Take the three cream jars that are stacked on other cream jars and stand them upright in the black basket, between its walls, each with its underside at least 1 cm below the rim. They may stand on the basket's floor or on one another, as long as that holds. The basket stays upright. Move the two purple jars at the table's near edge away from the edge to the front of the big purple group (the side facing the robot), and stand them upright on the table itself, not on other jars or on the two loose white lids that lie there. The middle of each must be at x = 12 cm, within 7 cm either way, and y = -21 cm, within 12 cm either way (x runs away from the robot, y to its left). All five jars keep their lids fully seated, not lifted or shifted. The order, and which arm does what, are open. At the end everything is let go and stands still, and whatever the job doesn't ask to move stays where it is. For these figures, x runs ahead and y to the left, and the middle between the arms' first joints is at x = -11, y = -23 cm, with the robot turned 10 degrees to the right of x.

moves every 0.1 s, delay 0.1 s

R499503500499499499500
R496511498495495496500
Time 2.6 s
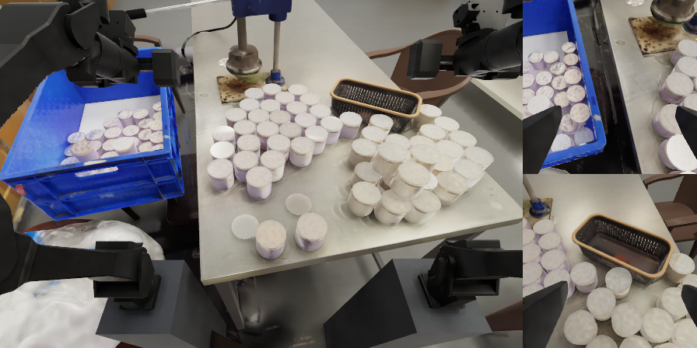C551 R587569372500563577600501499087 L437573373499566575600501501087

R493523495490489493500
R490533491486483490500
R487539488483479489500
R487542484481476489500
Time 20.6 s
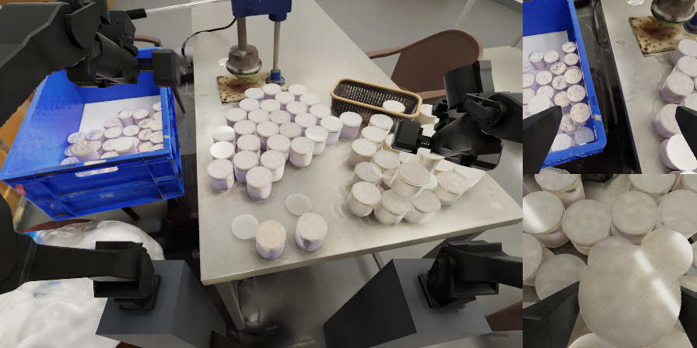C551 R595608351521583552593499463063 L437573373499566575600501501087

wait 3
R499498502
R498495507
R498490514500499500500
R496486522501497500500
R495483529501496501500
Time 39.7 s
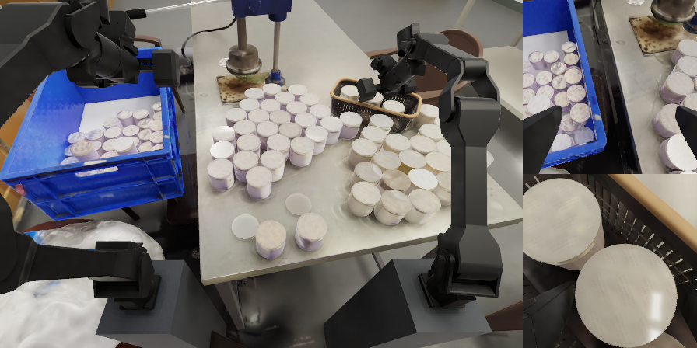C551 R592628431484589544596504527076 L437573373499566575600501501087

hold
R500496500
R500493500
R500489500501500500500
R500488500502500500500
R500488500
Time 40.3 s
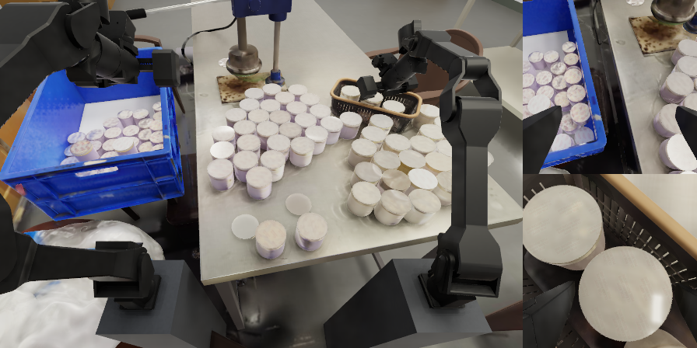C551 R592625431484588544596504527076 L437573373499566575600501501087

R500487500502500501500
R501488499501500501510
R501487499502500501510
R501492499501500500505
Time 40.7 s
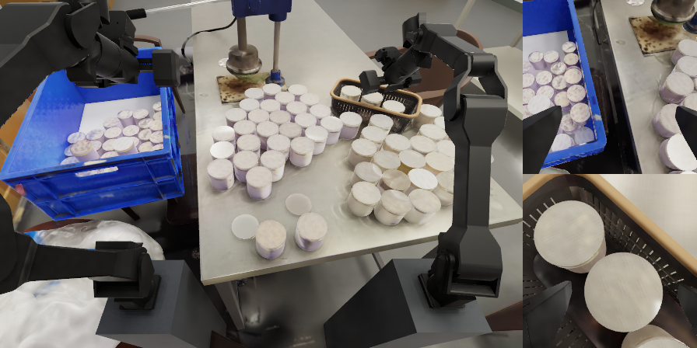C551 R592620431484587547596504527084 L437573373499566575600501501087

R499497500
hold
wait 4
R495499499
R481498496499498500500
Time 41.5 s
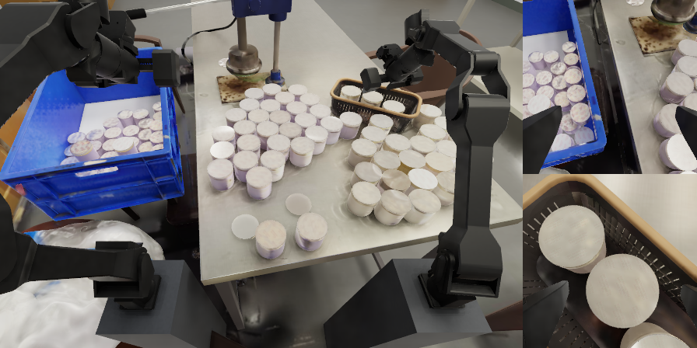C551 R592618431484587547596504527085 L437573373499566575600501501087

R459498491498494500500
R437496483498491500500
R421495474498488500500
R411494463498487499500
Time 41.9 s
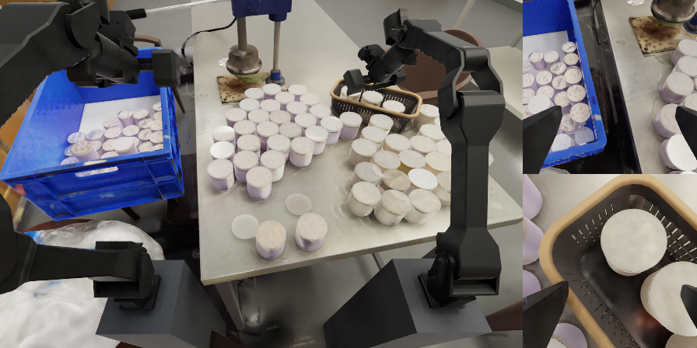C551 R569617425479588543593504537085 L437573373499566575600501501087

R405494450497485499500
R403496437497483498500
R404497423497482498500
R411499411498481498500
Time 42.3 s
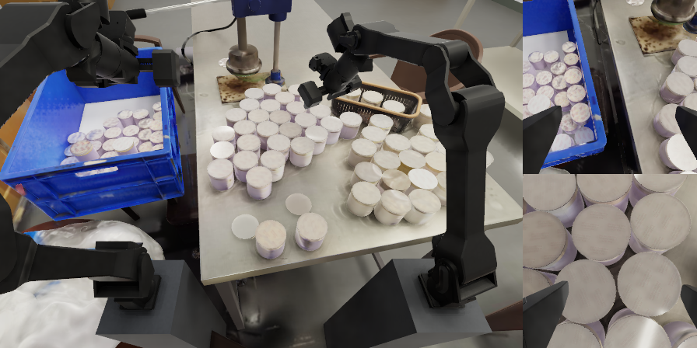C551 R535614405473589535583504555085 L437573373499566575600501501087

R424501402498481498500
R438503397498481497500
R453505395499481497500
R467506396499481497500
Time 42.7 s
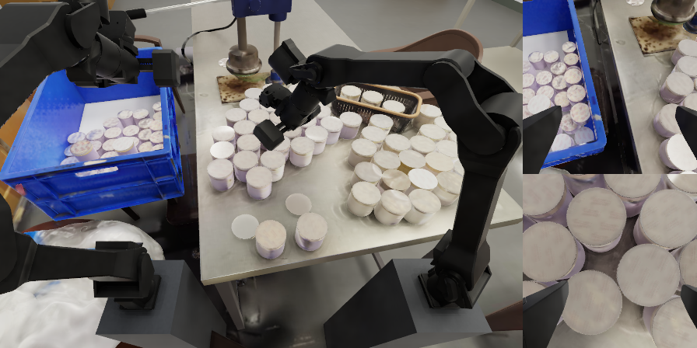C551 R504614360467591524563502578085 L437573373499566575600501501087

R480509402499482497500
R492510411500484497500
R500510422500486498500
R506510435500488498500
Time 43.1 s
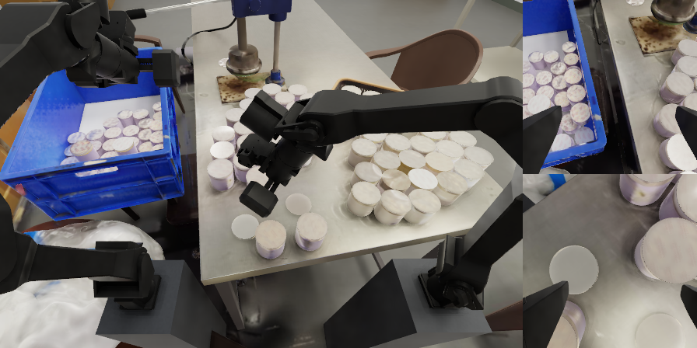C551 R499617324466593516543500590085 L437573373499566575600501501087

R509509449500490499500
R509507464500493499500
R505504480500496500500
R502502493
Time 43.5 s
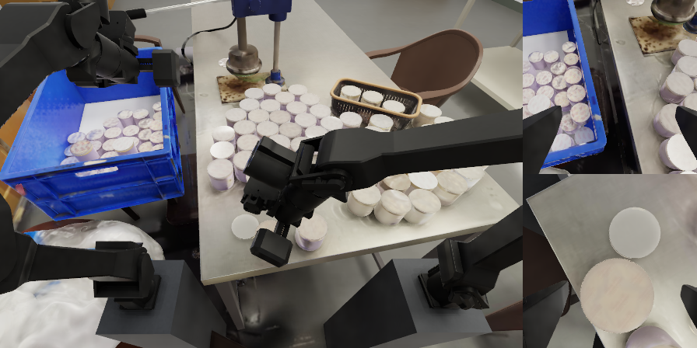C551 R502620309465593513534500594085 L437573373499566575600501501087

hold
hold
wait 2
R501505500
R501509500
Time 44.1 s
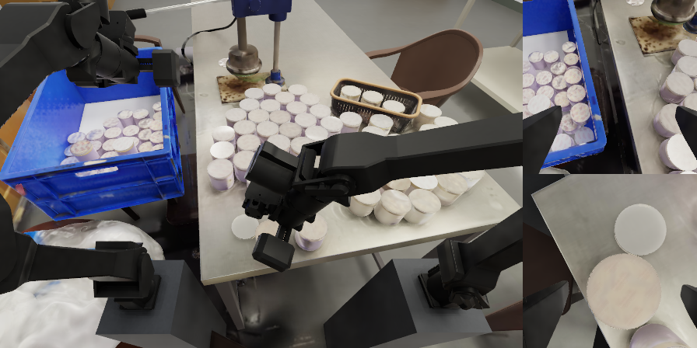C551 R502620308465593513533500594085 L437573373499566575600501501087

R502508500
R502508500
R501509500
R501508500
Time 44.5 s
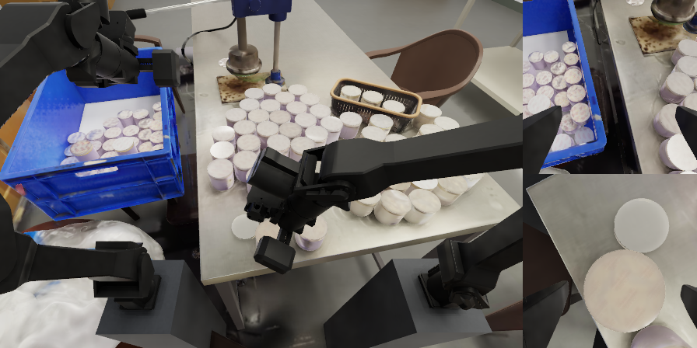C551 R502624308465593513533500594085 L437573373499566575600501501087

R501508500
R500508499
R500509499
R501507500
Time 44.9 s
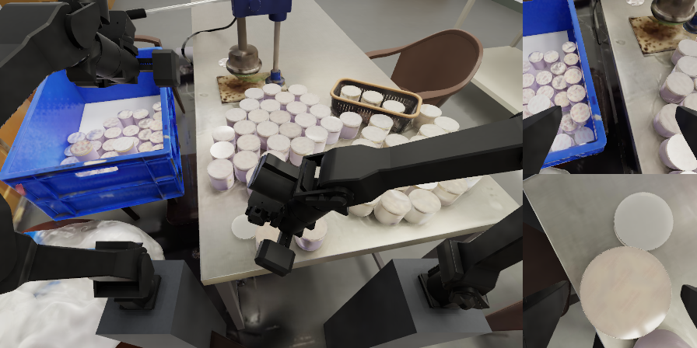C551 R503626308465593513533500594085 L437573373499566575600501501087

R501505500
R500505500
R500504500500500499495
R501502500500500499495
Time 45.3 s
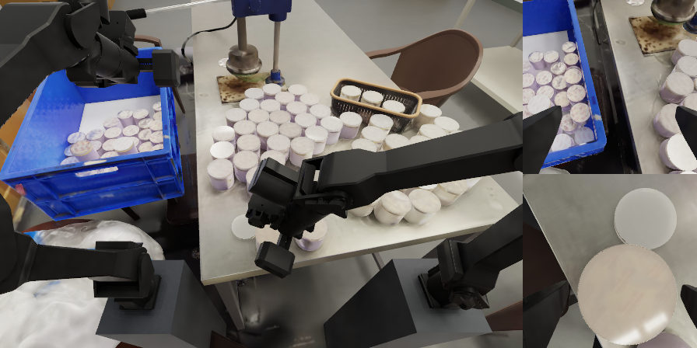C551 R503628308465593513533500594083 L437573373499566575600501501087

R501501500500500499491
R500501500500500500491
R500500500500500500491
R500500500500500500491
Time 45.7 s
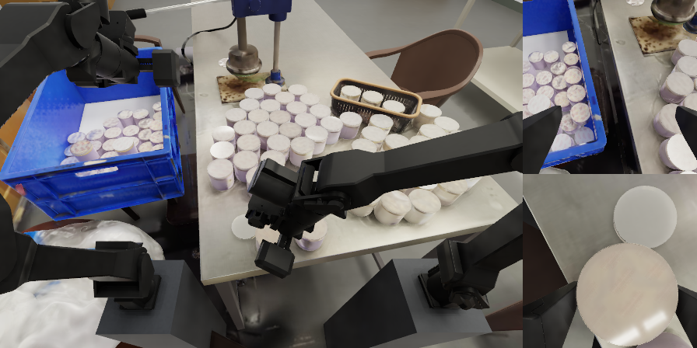C551 R503628308465593513534499594068 L437573373499566575600501501087

R500500500500500500495
R500500500500500500491
R500500500500500500495
R500500500500500500495
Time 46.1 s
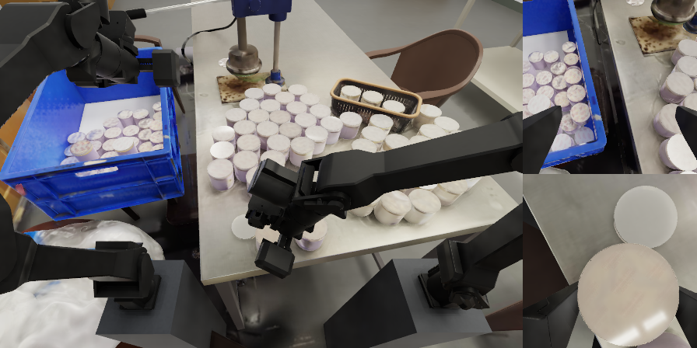C551 R503628308465593513533499594062 L437573373499566575600501501087

R500497500500500500491
R500493500500500500495
R500489500500500500495
R499486500500500500495
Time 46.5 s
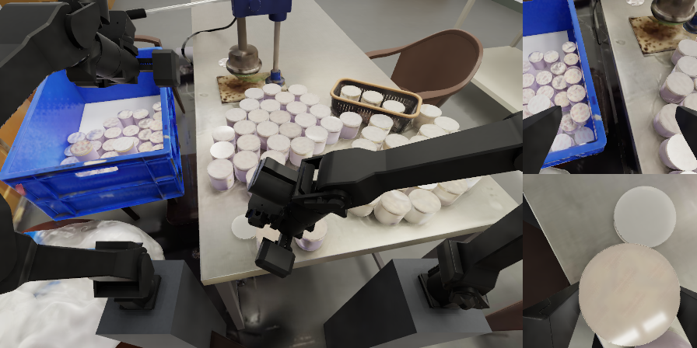C551 R503626308466593513533499594062 L437573373499566575600501501087

R499490500500500500506
R500496500
hold
hold
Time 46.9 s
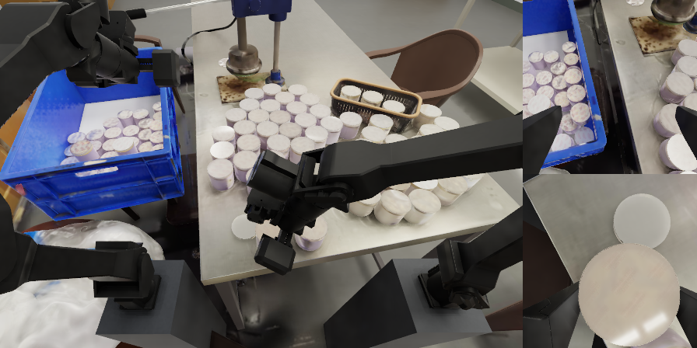C551 R503624308466593513533499594062 L437573373499566575600501501087

hold
R497499501
R489497506500501500500
R478494514500502500500
R470492520500504501500
R464492525500504501500
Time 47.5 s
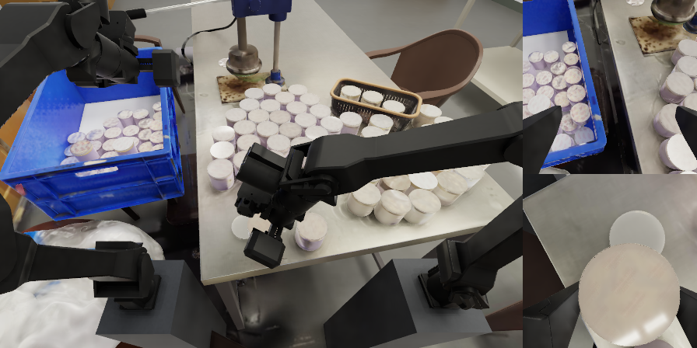C551 R496622313466593514536499593062 L437573373499566575600501501087

R461494529500504501500
R461497531500505500500
R464500531500505500500
R468503530500504500500
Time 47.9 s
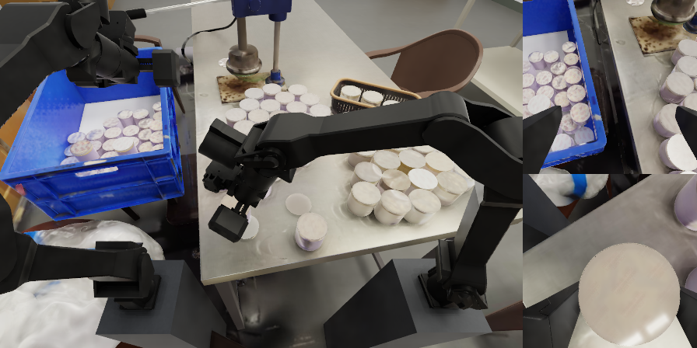C551 R480621325467593516542500591062 L437573373499566575600501501087

R474504527500503500500
R481503521500503500500
R488502512
R495501504
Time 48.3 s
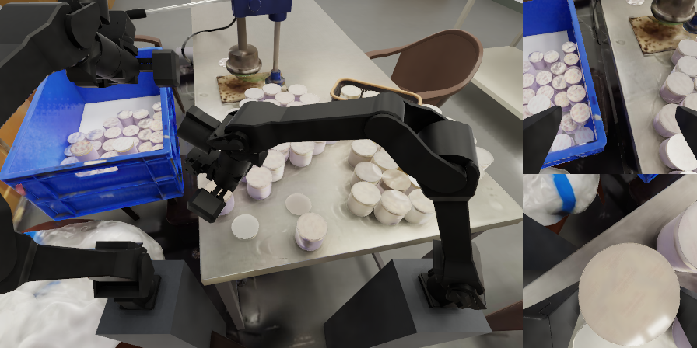C551 R472623333468593517546500589062 L437573373499566575600501501087

hold
hold
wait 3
R501504500
R501507499
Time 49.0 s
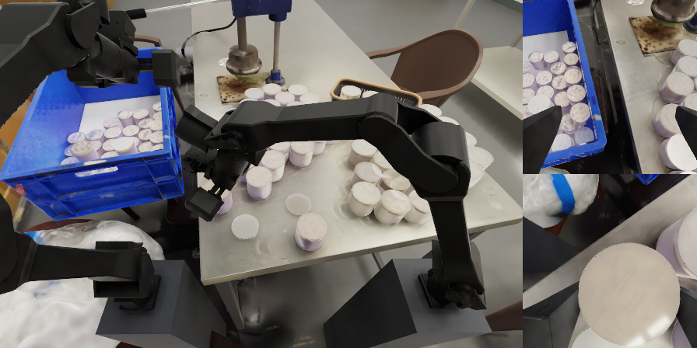C551 R472624333468593517546500589062 L437573373499566575600501501087

R502509498
R501508499
R500508499
R500507500
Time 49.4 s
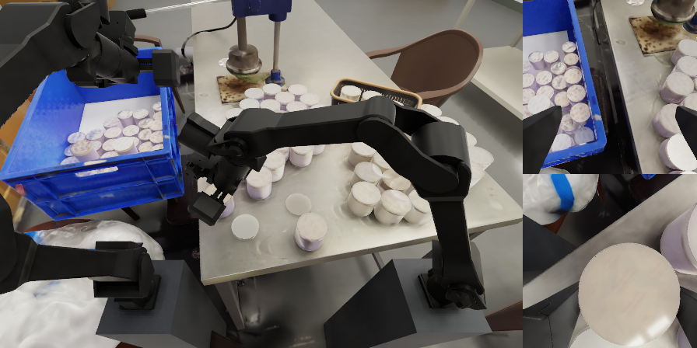C551 R473627333468593517546500589062 L437573373499566575600501501087

R500506500
R500504500
R500502499500500500514
R500501499500500500513
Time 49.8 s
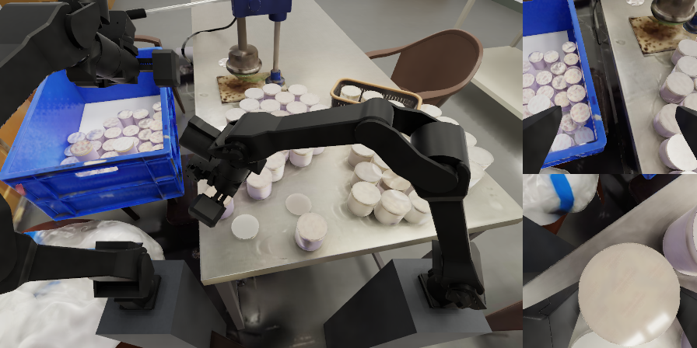C551 R473628333468593517546500589067 L437573373499566575600501501087

R500501500500500500508
hold
hold
hold
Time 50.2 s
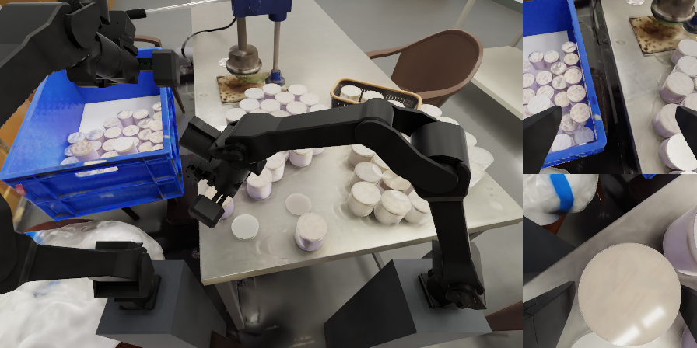C551 R473628333468593517546500589075 L437573373499566575600501501087

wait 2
R500497499
R500493500
R500490500500500500511
R500487500500500500511
R500486500500500500505
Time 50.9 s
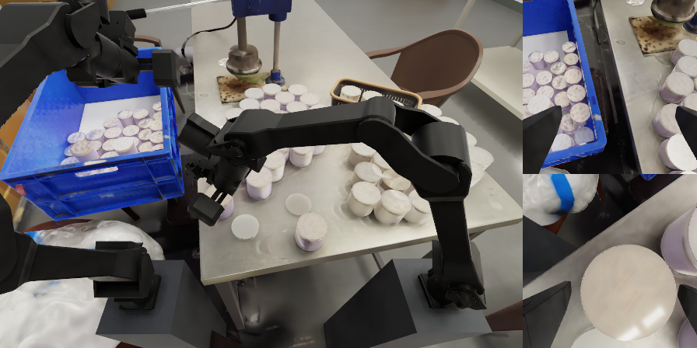C551 R473626333468593517546500589085 L437573373499566575600501501087

R501487500
R501487500
R502488499
R501492499
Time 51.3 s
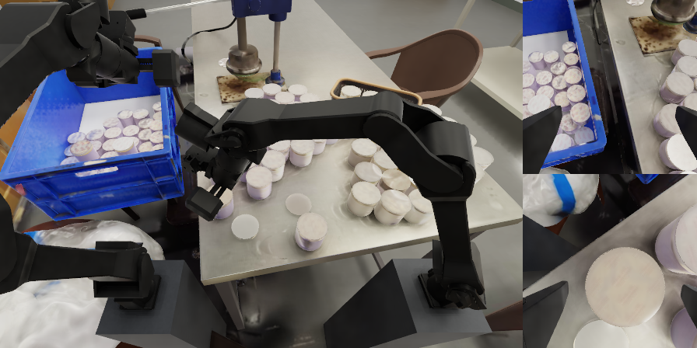C551 R473620333468593517546499589086 L437573373499566575600501501087

R500496500
hold
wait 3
R502499499
R509496497
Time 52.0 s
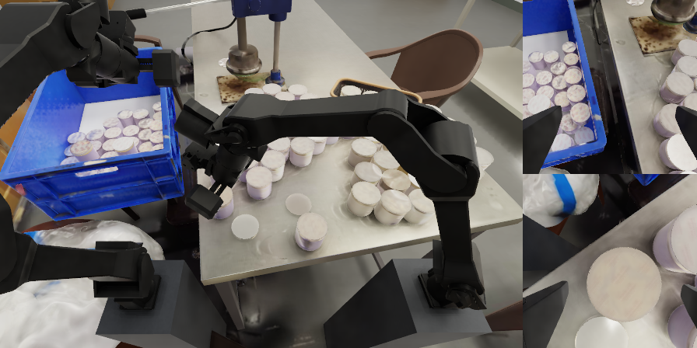C551 R473619332468593517546500589086 L437573373499566575600501501087

R520493494500499500500
R529491490
R537490487500498500500
R544492485500497500500
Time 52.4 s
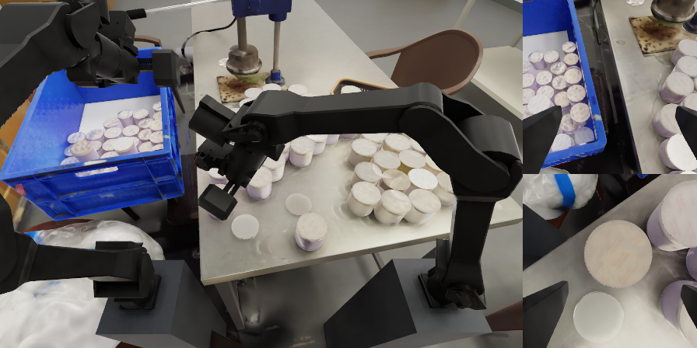C551 R482616330468593517545499589086 L437573373499566575600501501087

R549495482500497499500
R552499481500497500500
R552503479500497500500
R551508479
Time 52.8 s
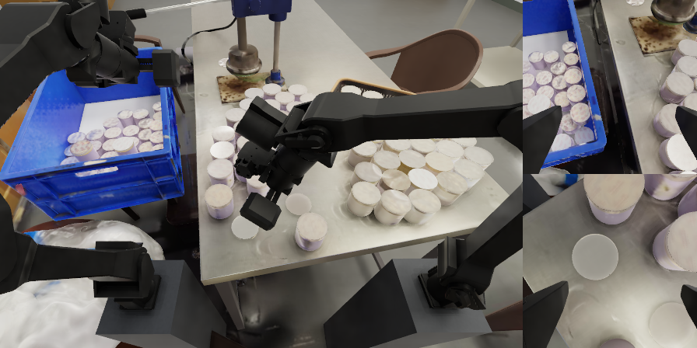C551 R504614322467593516541499591086 L437573373499566575600501501087

R548511479500497499500
R542513481
R535512485
R526511489500498500500
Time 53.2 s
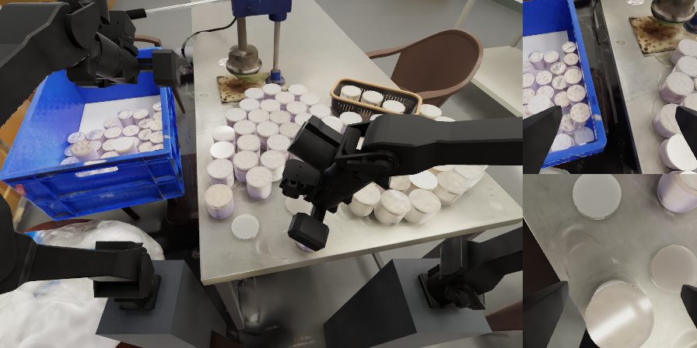C551 R521618314467593515538499592086 L437573373499566575600501501087

R515507493
R506503497
hold
hold
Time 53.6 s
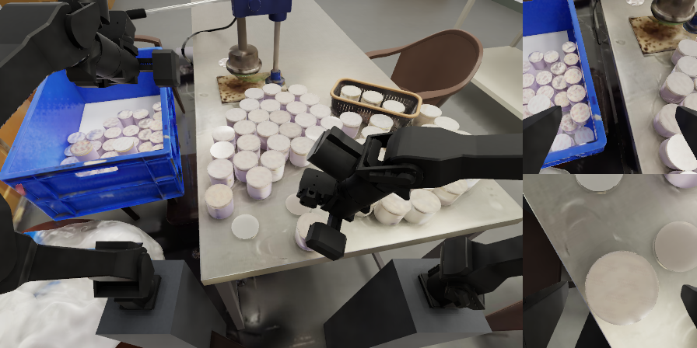C551 R525619313467593515537499593086 L437573373499566575600501501087

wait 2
R500505500
R500510499
R500508499
R501508500
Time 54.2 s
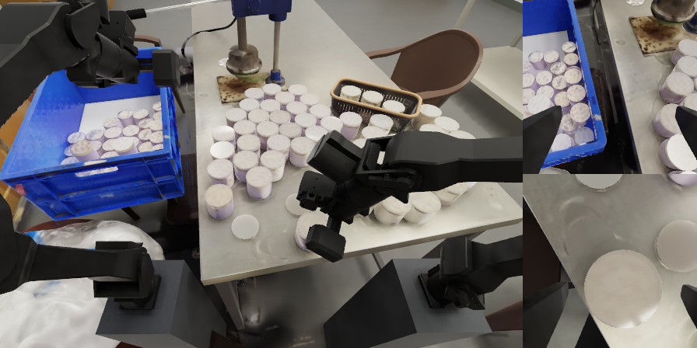C551 R525622312466593515537499593086 L437573373499566575600501501087

R501509500
R501510499499500500500
R499508500
R500508500
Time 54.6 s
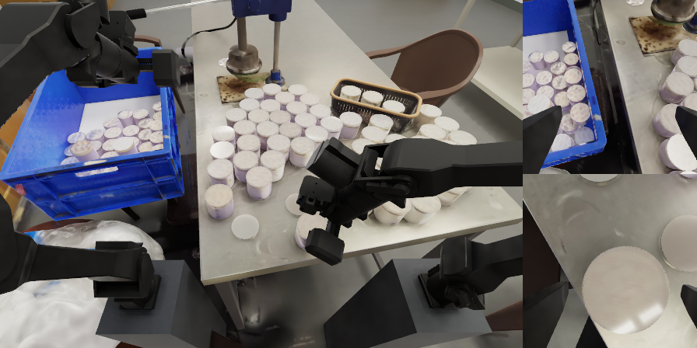C551 R525625312466593514537500593086 L437573373499566575600501501087

R500507500
R500506500
R500506500
R500506500
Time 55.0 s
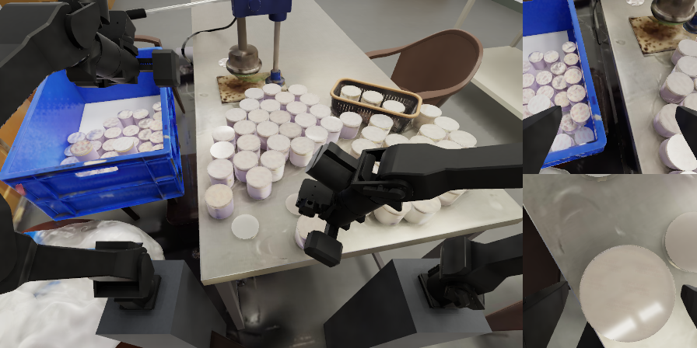C551 R525627312466593514538500593086 L437573373499566575600501501087

R500504499500500500495
R500501500500500500495
R500500499500500500491
R500500500500500500491
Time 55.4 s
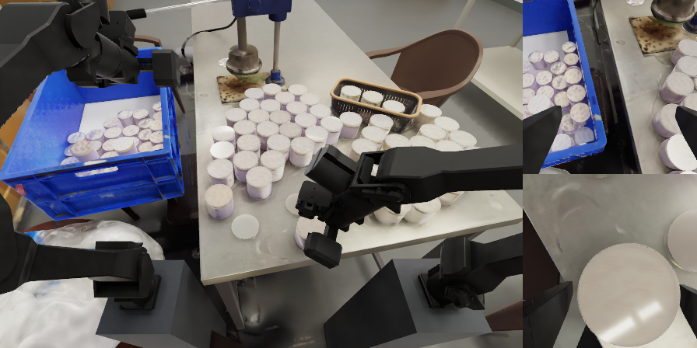C551 R525628312466593514538500593076 L437573373499566575600501501087

R500500500500500500491
R500500500500500500491
R500500500500500500491
R500499500500500500491
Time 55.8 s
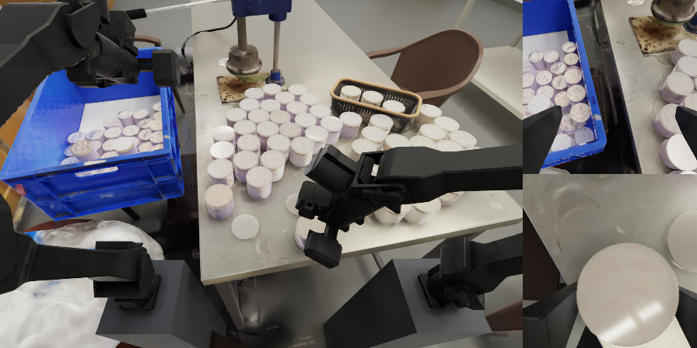C551 R525628312466593514537500593064 L437573373499566575600501501087

R500500500500500500491
R500500500500500500491
R500500500500500500491
R500500500500500500506
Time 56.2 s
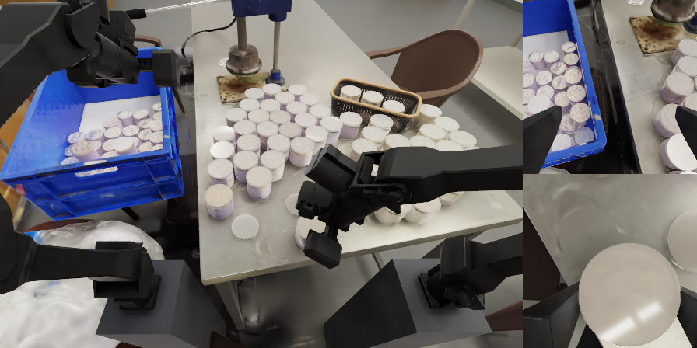C551 R525628312466593514537500593061 L437573373499566575600501501087

hold
R500497500
R500493500
R500488500
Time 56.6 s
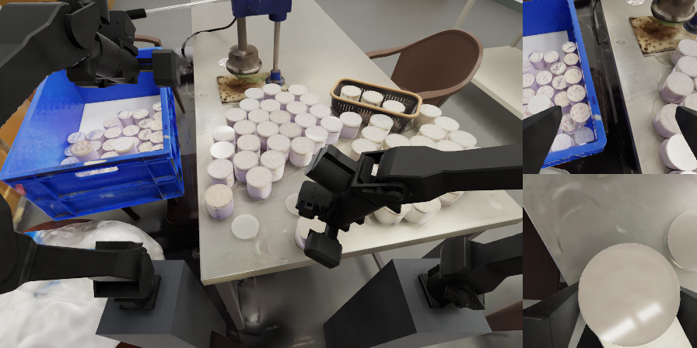C551 R525627312466593514537500593062 L437573373499566575600501501087

R499486500
R499490500
R500496501
R500500501
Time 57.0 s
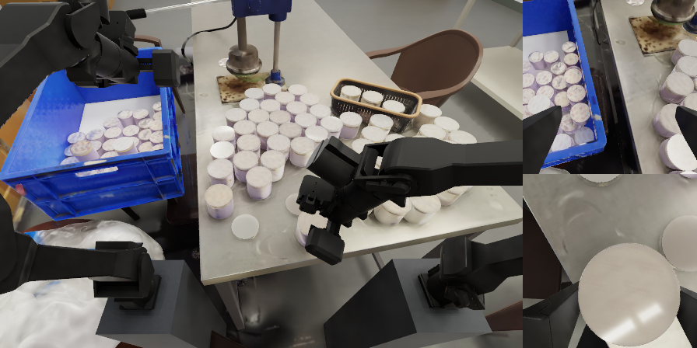C551 R525624312466593514537500593062 L437573373499566575600501501087

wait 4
R495498503
R483495512
R467492523
R457493533
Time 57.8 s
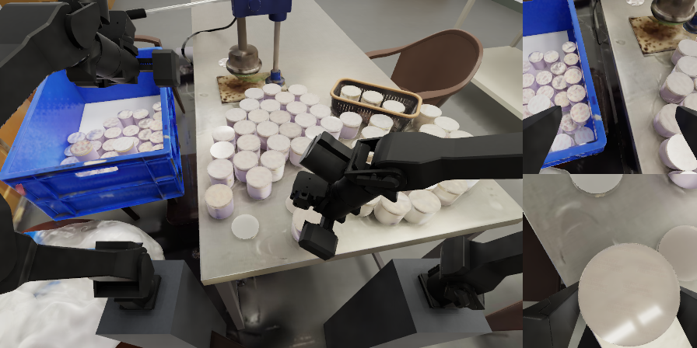C551 R519623317467593514538500593062 L437573373499566575600501501087

R455498535
R461501532
R475503521
R489501509
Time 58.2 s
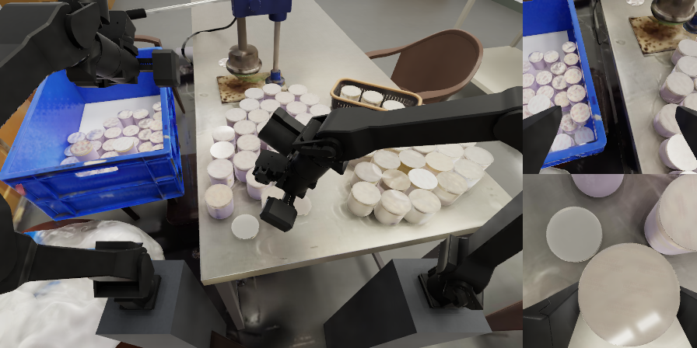C551 R504623329466593514538500592062 L437573373499566575600501501087

R498501502
hold
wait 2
R500503500
R500507499
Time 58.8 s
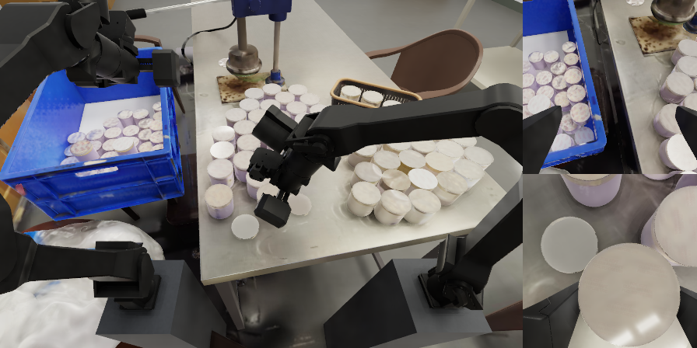C551 R503623329466593514538500592062 L437573373499566575600501501087

R501510499
R501509499
R500508500
R500508499
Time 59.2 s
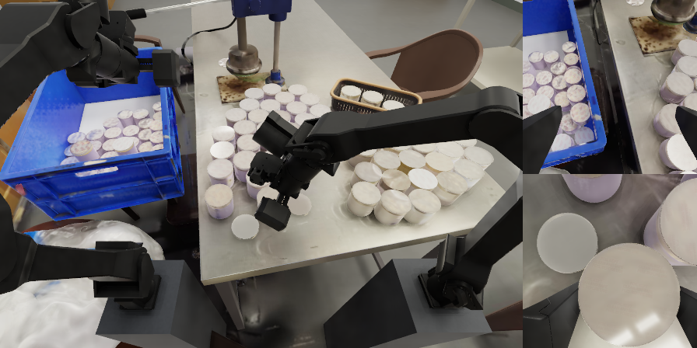C551 R504627329466593514538500593062 L437573373499566575600501501087

R501506499
R500504500
R500502500500500500514
R500501500500500500513
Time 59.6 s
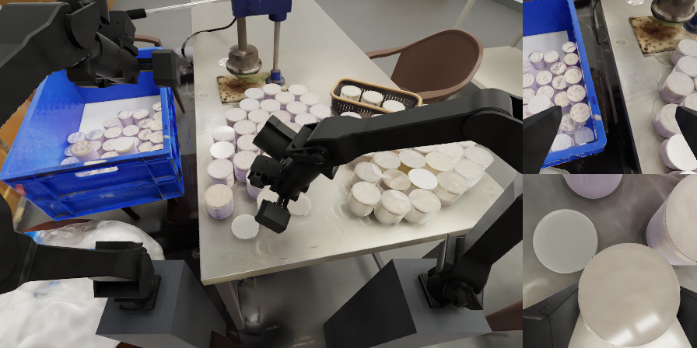C551 R504628329466593514538500593067 L437573373499566575600501501087

R501501499500500500508
hold
hold
hold
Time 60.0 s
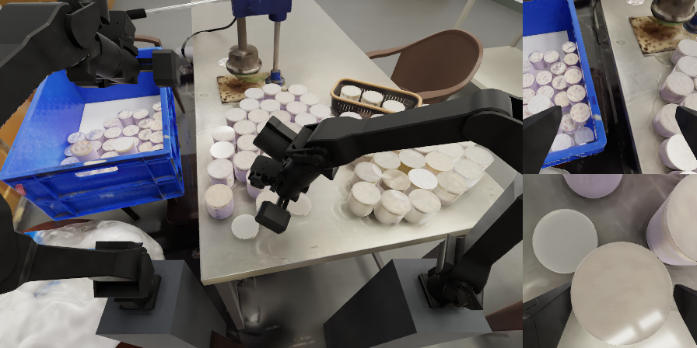C551 R504628329466593514538500593074 L437573373499566575600501501087

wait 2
R500496500
R500493501
R499489501500500500512
R500488500500500500512
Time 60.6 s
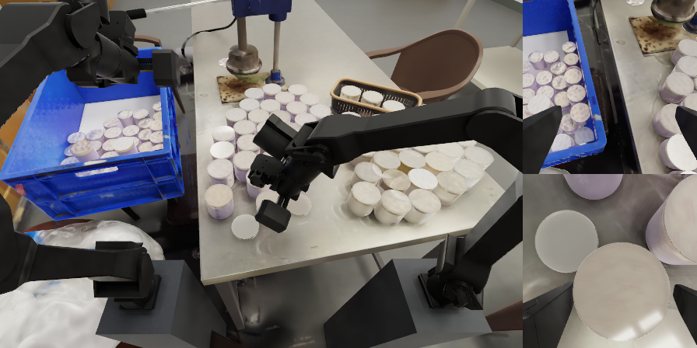C551 R504626329466593514538500593081 L437573373499566575600501501087

R500487500500500500505
R500487500
R501488500
R501487500
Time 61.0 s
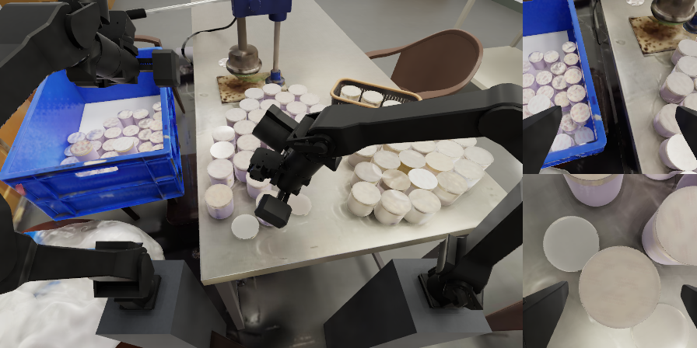C551 R504622329467593514538500593086 L437573373499566575600501501087

R501492499
R500497500
hold
hold
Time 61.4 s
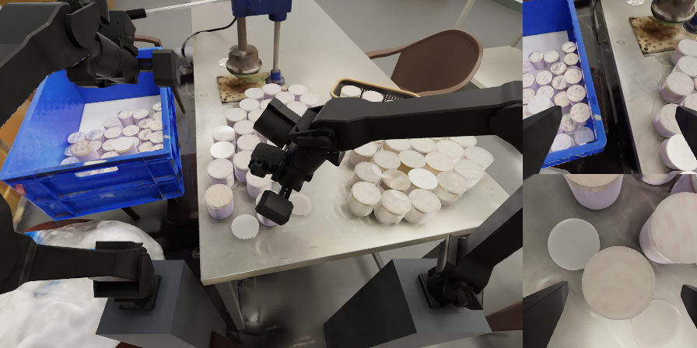C551 R504619329466593514538500593086 L437573373499566575600501501087

hold
R501498504501501501500
R507491516502506503500
R518482531503512504500
R529473545504518506500
R540466554505523508500
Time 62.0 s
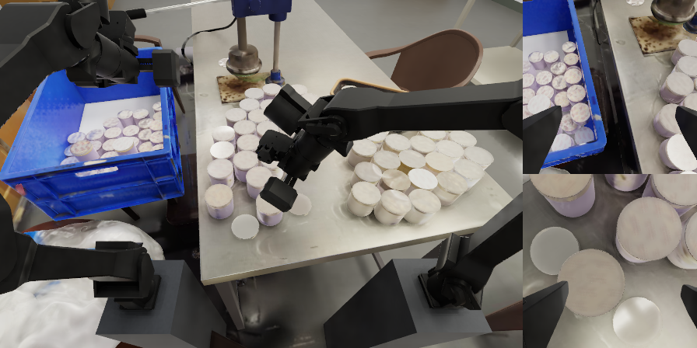C551 R509615337464591520547499588086 L437573373499566575600501501087

R552460559507526509500
R564456558509529509500
R575453554510531509500
R583452545511532508500
